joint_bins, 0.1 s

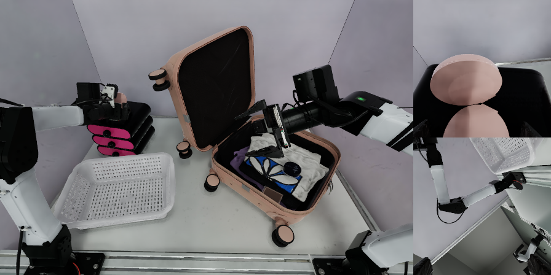R joints 40 77 80 -36 -52 97, 190 -78 361, -12 94 -33, -54 -34 -77, 85. L joints 0 104 73 2 5 5, 536 389 204, 88 -10 -47, -12 -99 -3, 81. Camera -174 15 670, 75 0 -66, 1 -100 2

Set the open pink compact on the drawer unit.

128 128 128 128 128 128 237 128 122 125 125 128 128 228
